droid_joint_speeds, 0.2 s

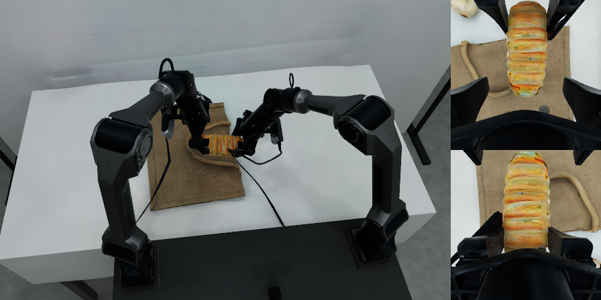R joints 30 116 -76 33 42 107, 312 12 142, 4 47 -88, 100 -8 0, 57. L joints -26 107 -80 -13 63 -104, 322 103 192, -1 -25 -97, -100 9 -2, 100. Camera -314 111 1070, 55 -6 -83, -10 -99 0

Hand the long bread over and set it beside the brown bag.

[0.04, -0.07, -0.27, -0.18, 0.27, 0.28, 0.69, 0.00, 0.00, 0.00, 0.00, 0.00, 0.00, 0.00]
